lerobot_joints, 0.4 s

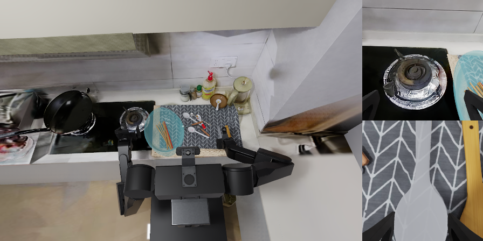R joints -25 52 69 -114 -62 -54 37, 348 -255 30, 47 3 -88, 8 -100 1, 58. L joints -7 -18 18 118 26 -5 -46, 401 347 199, 93 1 -37, 2 -100 3, 99. Camera -171 23 1298, 48 0 -88, -3 -100 -2
{"right_j1.pos": -24.7, "right_j2.pos": 52.4, "right_j3.pos": 69.1, "right_j4.pos": -114.3, "right_j5.pos": -62.3, "right_j6.pos": -54.2, "right_j7.pos": 37.2, "right_grip.pos": 58, "left_j1.pos": -7.0, "left_j2.pos": -18.2, "left_j3.pos": 17.6, "left_j4.pos": 117.5, "left_j5.pos": 25.7, "left_j6.pos": -4.7, "left_j7.pos": -46.2, "left_grip.pos": 99}

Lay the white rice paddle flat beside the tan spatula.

{"right_j1.pos": -24.0, "right_j2.pos": 51.4, "right_j3.pos": 69.5, "right_j4.pos": -113.1, "right_j5.pos": -62.4, "right_j6.pos": -53.9, "right_j7.pos": 36.9, "right_grip.pos": 73, "left_j1.pos": -7.0, "left_j2.pos": -18.2, "left_j3.pos": 17.6, "left_j4.pos": 117.5, "left_j5.pos": 25.7, "left_j6.pos": -4.7, "left_j7.pos": -46.2, "left_grip.pos": 99}
